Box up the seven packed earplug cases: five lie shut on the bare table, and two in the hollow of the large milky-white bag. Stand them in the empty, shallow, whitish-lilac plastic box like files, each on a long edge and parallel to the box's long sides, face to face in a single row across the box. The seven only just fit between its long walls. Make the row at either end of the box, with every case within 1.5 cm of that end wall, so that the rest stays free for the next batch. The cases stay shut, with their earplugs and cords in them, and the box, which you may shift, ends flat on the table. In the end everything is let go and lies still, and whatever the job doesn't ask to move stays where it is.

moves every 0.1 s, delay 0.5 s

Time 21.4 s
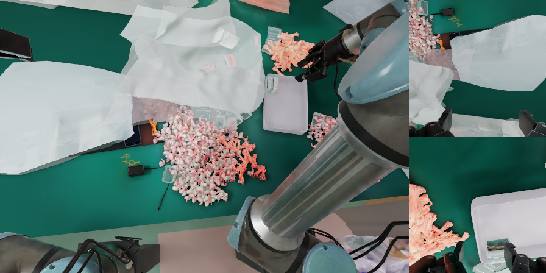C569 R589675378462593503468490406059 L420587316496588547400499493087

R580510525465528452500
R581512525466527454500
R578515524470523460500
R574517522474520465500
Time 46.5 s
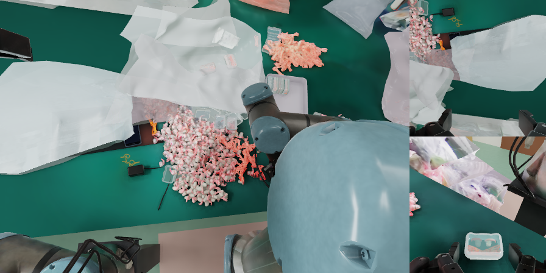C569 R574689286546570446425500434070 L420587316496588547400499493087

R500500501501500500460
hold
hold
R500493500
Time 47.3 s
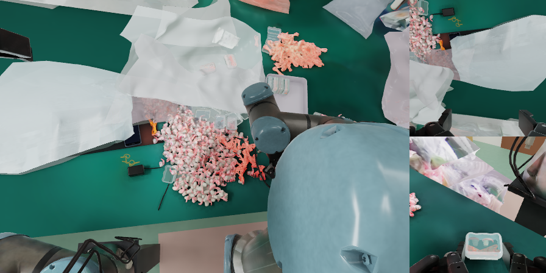C569 R574689286547571447425500434054 L420587316496588547400499493087

R509449558517486528490
R511455573521483535490
R513461583525480540490
R514469589527478543490
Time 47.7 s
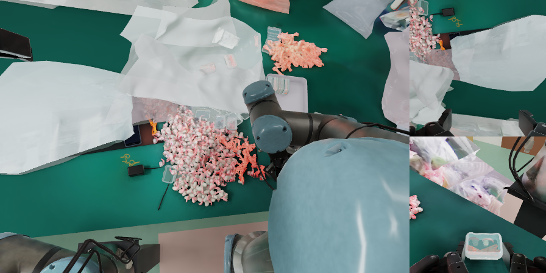C569 R574685287545573448425499433054 L420587316496588547400499493087

R515475592529477545490
R515480593530477546490
R516484594531477547490
R516488594530477546490
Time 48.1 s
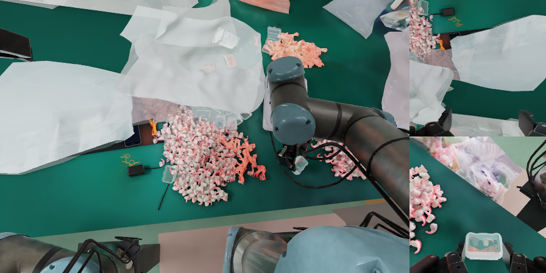C569 R576673304526591467437490423054 L420587316496588547400499493087

R516492595530477546490
R516496592528479543490
R516500589526481541490
R515505581523484535490
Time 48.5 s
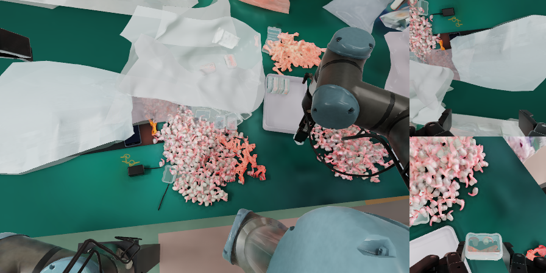C569 R578668326492599491457488410054 L420587316496588547400499493087

R514510574520486531490
R512515561515489524490
R510519551512491519490
R507520536508494514490
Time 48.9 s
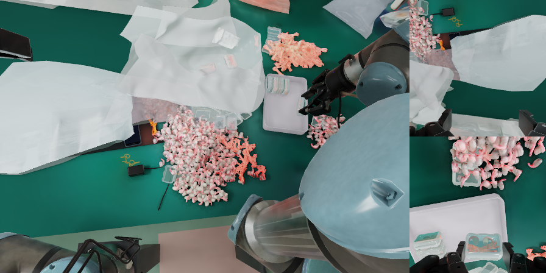C569 R581667346460591506476496403054 L420587316496588547400499493087

R505520525506496510490
R503515514504498506490
R502510508502499504490
R501506504
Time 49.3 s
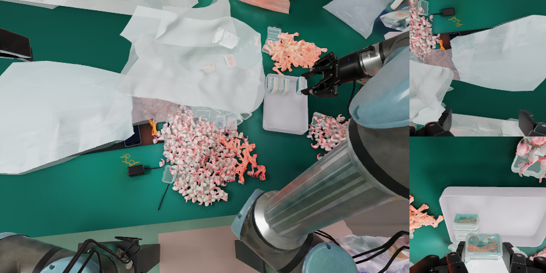C569 R584669363438577514487507401054 L420587316496588547400499493087

R500503502
R500502501
hold
hold
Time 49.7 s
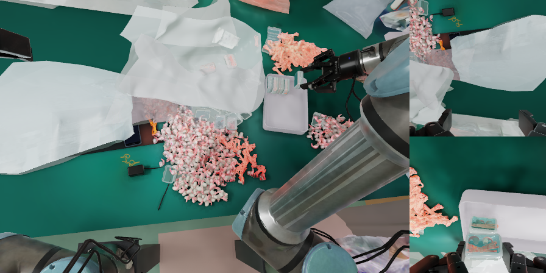C569 R585673368431571515489511401054 L420587316496588547400499493087

hold
hold
hold
R501507499
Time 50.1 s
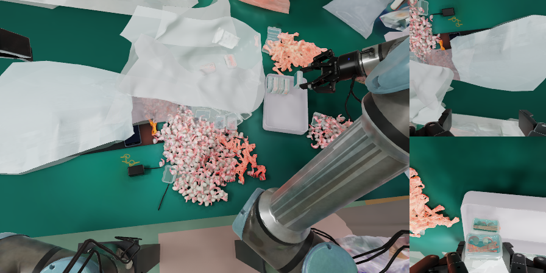C569 R585674369431570515489511401054 L420587316496588547400499493087

R501513499
R500523499
R498532499
R496530500
R494526500
R493519501
R492513501
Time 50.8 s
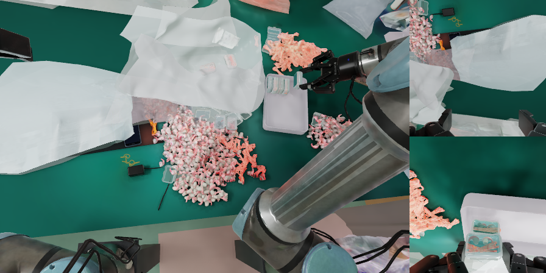C569 R585676369431570515489511401054 L420587316496588547400499493087

R494508500
R495504500
R497502500
R498501500
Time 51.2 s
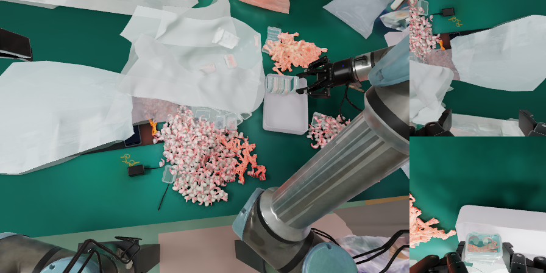C569 R585683369431570515489511401054 L420587316496588547400499493087

hold
hold
R499500499500500500514
R499500499500500500506
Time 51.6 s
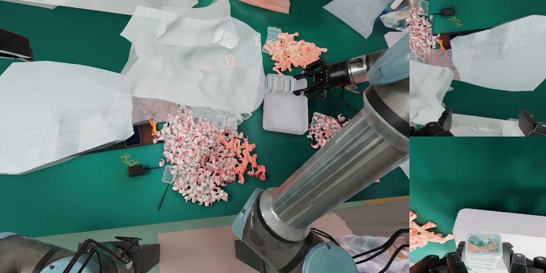C569 R583685369431570515489511401054 L420587316496588547400499493087

R499500500500500500506
R500499500500500500506
R500491500
R500483500
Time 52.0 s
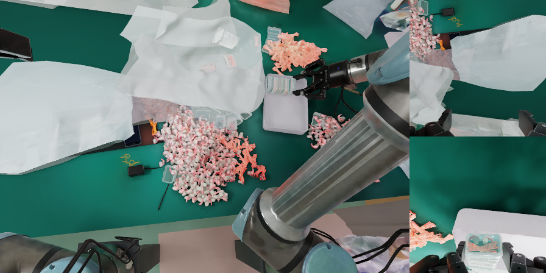C569 R583685369431570515489511401054 L420587316496588547400499493087

R499469501496506497500
R498458503493513495500
R492449508485525490500
R486443511480535486500
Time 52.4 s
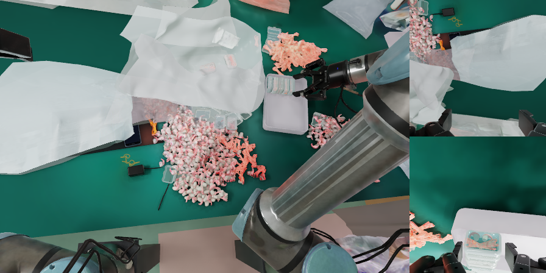C569 R583684369430570515489510401059 L420587316496588547400499493087

R478444516475543482500
R472447520473547480500
R466453523471550479500
R461458525471552479500
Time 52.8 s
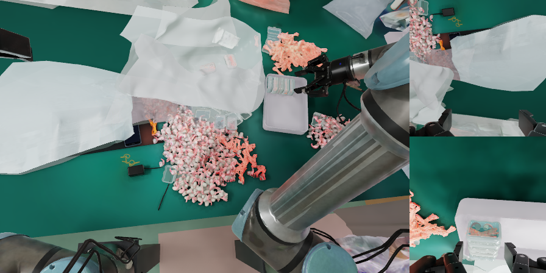C569 R583677369433573517483507402059 L420587316496588547400499493087

R455462528471553478500
R449466529471553478500
R443471529474549480500
R438476528476543482500
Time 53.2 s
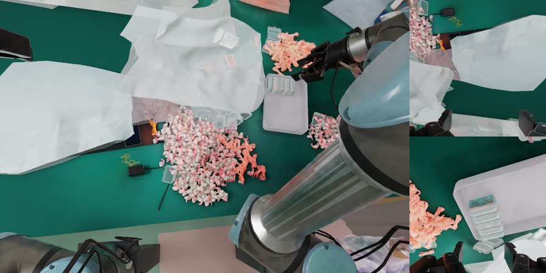C569 R576664374455587519446490417059 L420587316496588547400499493087

R428482526484531487500
R418487524490520491500
R416498516495511495500
R416508509497505497500
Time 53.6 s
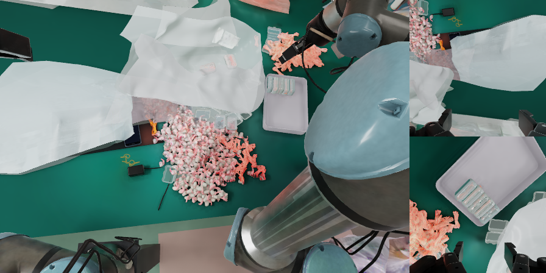C569 R564655380478597510414485450059 L420587316496588547400499493087

R431521502499502499500
R447531499
R465532498
R478531497
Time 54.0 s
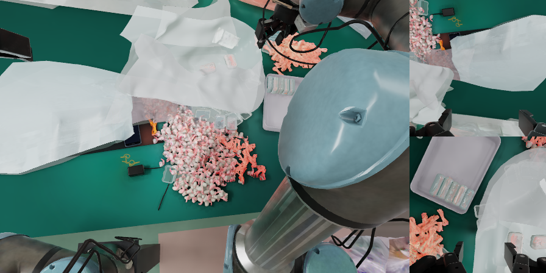C569 R546652386488599503405489471059 L420587316496588547400499493087

R488523498
R494515499
R497509500
R499505500
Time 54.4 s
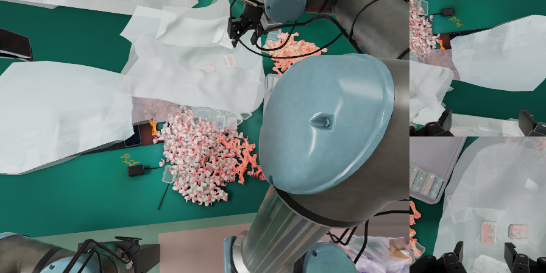C569 R531658386488599503405490472059 L420587316496588547400499493087

R500502500
hold
hold
hold
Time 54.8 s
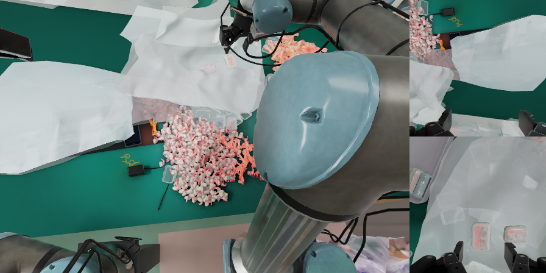C569 R529662385488599503405490472059 L420587316496588547400499493087

hold
R500507501499500499487
R499515503499499499487
R497528503500499499487
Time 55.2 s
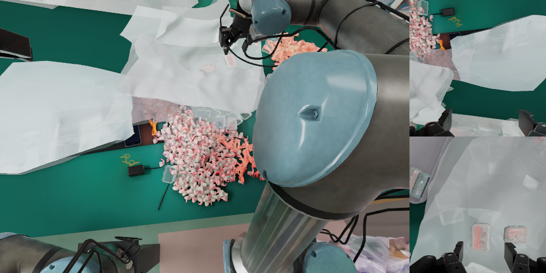C569 R529663385488599502405489472059 L420587316496588547400499493087

R495538504
R495539503
R496537501
R497529501
R497522500
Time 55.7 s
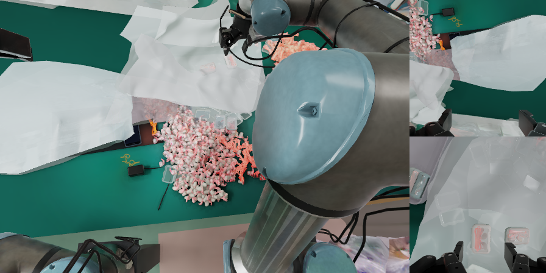C569 R529666386489599502405490471048 L420587316496588547400499493087

R498514500
R498508500
R499504500
R499502500
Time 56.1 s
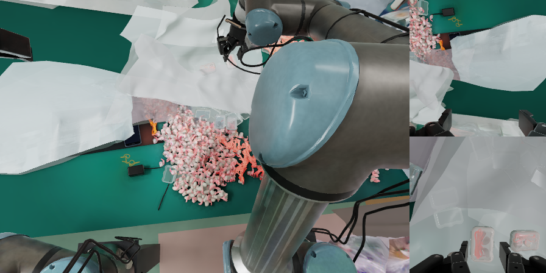C569 R528674386489599502405490471046 L420587316496588547400499493087

hold
hold
R500499500500500501460
R500499500500500501460
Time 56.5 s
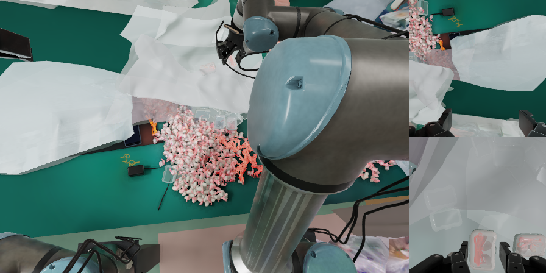C569 R528677386489599502405490471046 L420587316496588547400499493087

R501499500500500500460
hold
R501499500500500500465
R501499500500500500465
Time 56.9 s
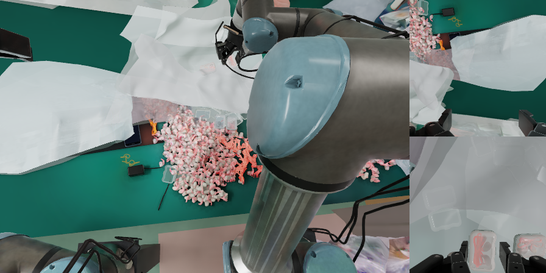C569 R527678386489599502405490471046 L420587316496588547400499493087

R501499500500500500465
hold
hold
hold
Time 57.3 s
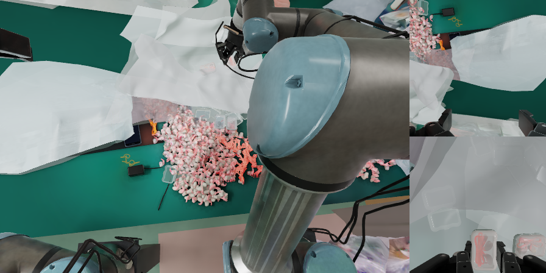C569 R527678386489599502405490471035 L420587316496588547400499493087

R500490500
R501481500
R507459501
R512441501
R532435502
R549434502
R572447498
R589459494
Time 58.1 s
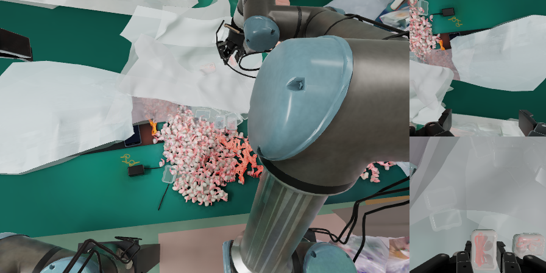C569 R528675386489599502405490471035 L420587316496588547400499493087

R602474487500505499490
R609485482500510498490
R612497477500517497490
R613505473500523496490
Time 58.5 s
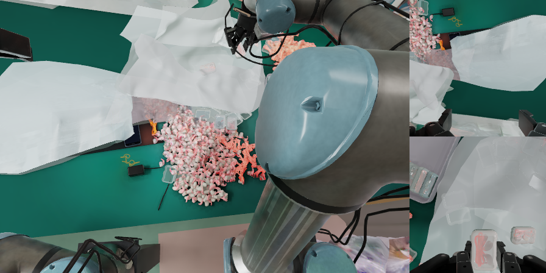C569 R536659387489599502405490471035 L420587316496588547400499493087

R613513471501527495490
R613518469501530494490
R610527468501531494490
R608535467501530494490
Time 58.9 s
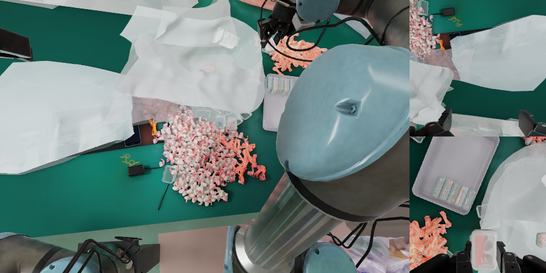C569 R561653384490599503403491476035 L420587316496588547400499493087

R596549469500526495490
R586560471500522496490
R562570478500515497490
R543575484500510498490
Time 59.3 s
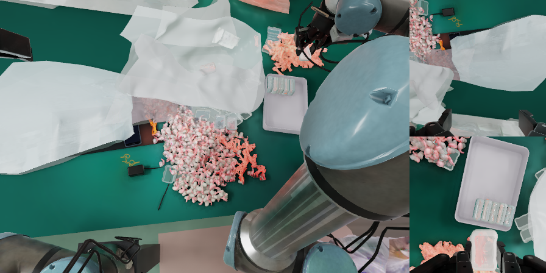C569 R589656377495600505400495498035 L420587316496588547400499493087

R525569490500505499490
R513562494
R506548497
R502536498
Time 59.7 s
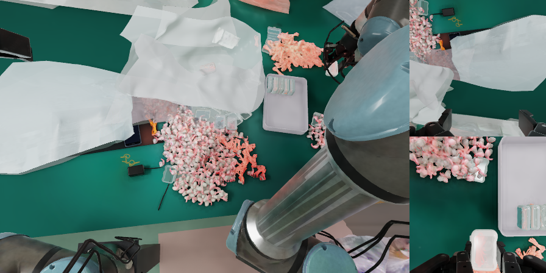C569 R613670370501600506402500520035 L420587316496588547400499493087

R500523499
R500514499
R500509499
R500505499
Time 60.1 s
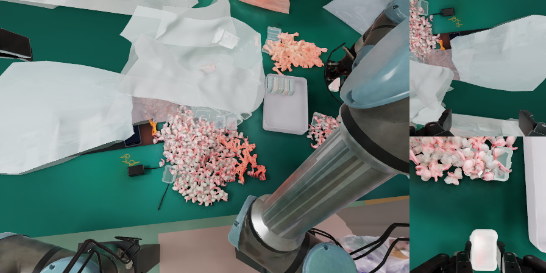C569 R618685368502600506403500523035 L420587316496588547400499493087

R500504499
R500503499
R499502500
R499502500
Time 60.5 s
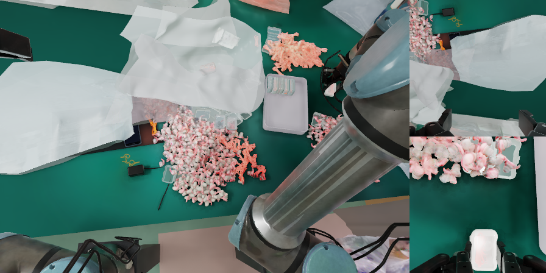C569 R618688368502600506403500523035 L420587316496588547400499493087

hold
R500500500500500500540
R500499500500500500540
R500499500500500500540
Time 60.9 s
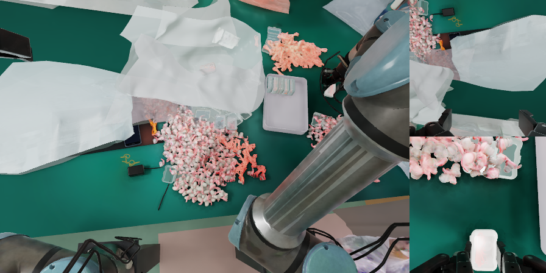C569 R618689368502600506403500523035 L420587316496588547400499493087

R500499500500500500540
R500498500497495498533
R500497500494490497517
R500495500488478493500
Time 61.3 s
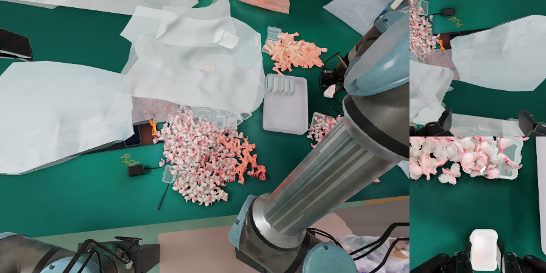C569 R618690368502600506403500523035 L420587316496588547400499493087

R500495500482468489500
R500495499477458486500
R499494500474452485500
R499494500472449484500
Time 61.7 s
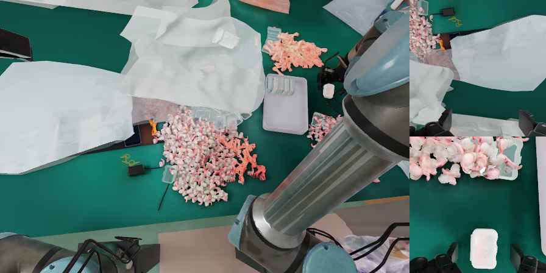C569 R618689368503600504402502520075 L420587316496588547400499493087

R499495501471447483500
R498496501470447483500
R498496502470446483500
R497498502470446483500
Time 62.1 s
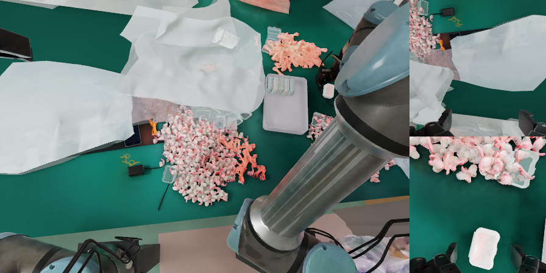C569 R618688368515598490402513487075 L420587316496588547400499493087

R497498503470447483500
R498500503472450483500
R498502502474454484500
R498503502478461487500
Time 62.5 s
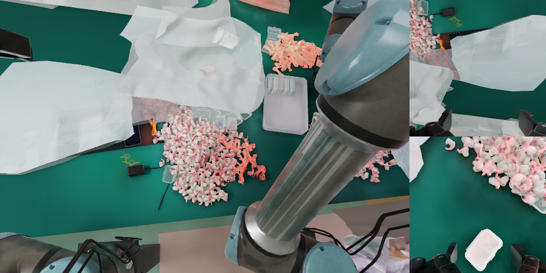C569 R617687368536591478420518443075 L420587316496588547400499493087

R499503501482468489500
R499506500487478493500
R500508500492486496500
R500507500496493498500
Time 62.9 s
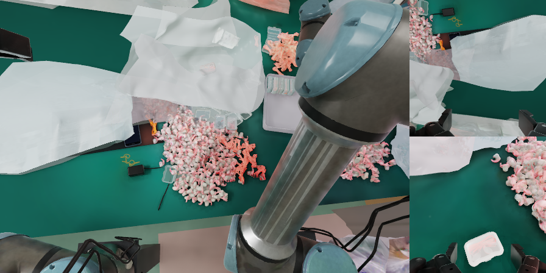C569 R617687368558578478454509412075 L420587316496588547400499493087

R500505500498496499500
R500503500
R500502500
hold
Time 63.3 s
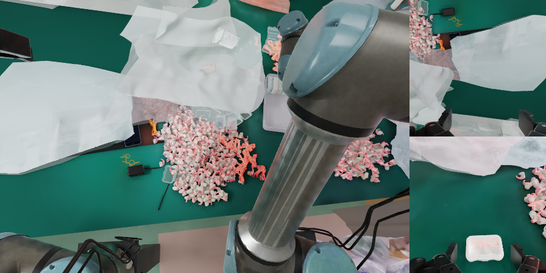C569 R616688369567572482473501404075 L420587316496588547400499493087

hold
hold
R500500500500500500460
R500500500500500500460
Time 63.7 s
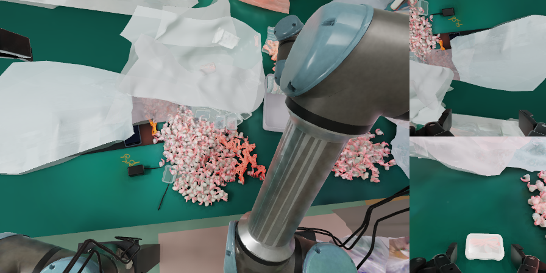C569 R616689369568571483476500403075 L420587316496588547400499493087

R500500500500500500460
hold
R500500500500500500460
R500500500500500500460
